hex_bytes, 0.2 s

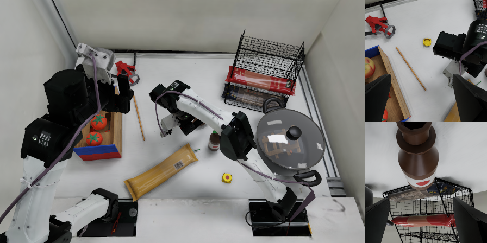R 74 867 524, 36 90 23, -52 -2 86, 75. L -173 545 409, 30 34 89, 95 -1 -32, 74. Camera 951, 1 87 49, 100 -1 0

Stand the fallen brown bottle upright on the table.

8067F28D080D7F6803248800800800800800800244
